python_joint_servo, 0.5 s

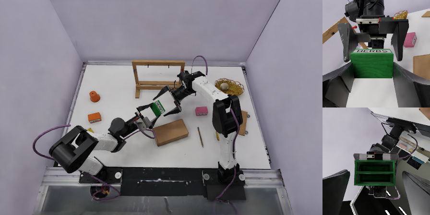R joints 24 122 101 -63 -60 62, 307 10 189, -31 81 -49, -69 -55 -47, 88. L joints -38 85 17 80 20 26, 278 40 200, 53 -83 17, -69 -54 -48, 64. Camera -149 10 974, 50 0 -87, 1 -100 1
right.servo_j([0.415, 2.135, 1.765, -1.100, -1.053, 1.076])
right.gripper.move(0.088)
left.servo_j([-0.671, 1.488, 0.288, 1.393, 0.349, 0.449])
left.gripper.move(0.064)

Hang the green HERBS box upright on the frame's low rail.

right.servo_j([0.424, 2.111, 1.743, -1.072, -1.055, 1.097])
right.gripper.move(0.089)
left.gripper.move(0.050)
